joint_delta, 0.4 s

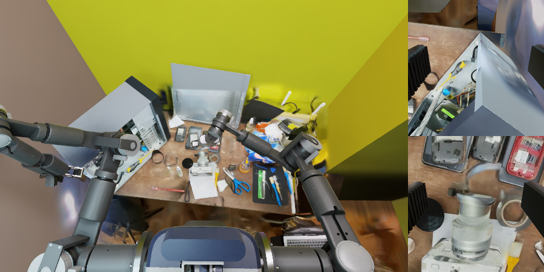R joints -21 94 26 -71 49 94 57, 528 7 129, 27 13 -95, 13 -99 -10, 74. L joints -11 102 -116 -101 134 149 -60, 262 477 406, -1 -2 -100, -2 100 -2, 75. Camera 38 -2 1213, 45 1 -89, 1 -100 0

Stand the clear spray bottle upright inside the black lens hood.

R476411424369532308310501
